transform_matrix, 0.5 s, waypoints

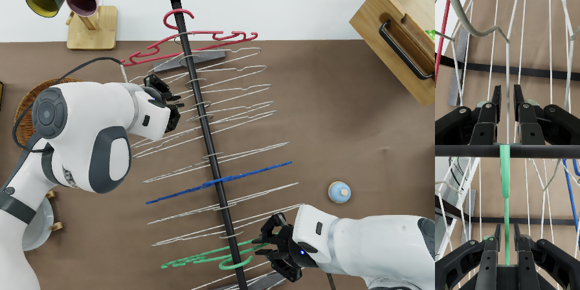R 342 -88 226, -15 57 -81, 97 24 -1, 22. L 685 102 209, 32 -38 -87, -92 -33 -20, 17. Camera 467 2 874, 16 0 -99, -2 -100 0
right matrix: -0.192 0.970 -0.149 0.342 0.783 0.243 0.572 -0.088 0.591 -0.007 -0.807 0.226; gripper: 0.022
left matrix: 0.209 -0.924 0.321 0.685 -0.863 -0.329 -0.384 0.102 0.461 -0.197 -0.866 0.209; gripper: 0.017

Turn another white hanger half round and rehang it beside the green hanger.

right matrix: -0.191 0.970 -0.150 0.352 0.785 0.243 0.569 -0.141 0.589 -0.009 -0.808 0.279
left matrix: 0.215 -0.923 0.319 0.669 -0.862 -0.333 -0.381 0.121 0.458 -0.193 -0.868 0.250
